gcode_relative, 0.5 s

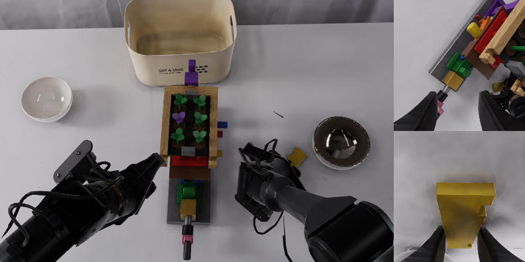R 382 -209 16, 43 -43 -79, 72 69 1, 30. L 261 85 238, 42 -23 -88, 54 -72 44, 37. Camera -3 -4 968, 45 -1 -89, -3 -100 0

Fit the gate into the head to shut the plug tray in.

T1 G91 G1 X-7.6 Y5.1 Z41.0 A6.9 B-2.5 C-3.9 S0.4
T2 G91 G1 X0.0 Y0.0 Z0.0 A0.0 B0.0 C0.0 S37.4
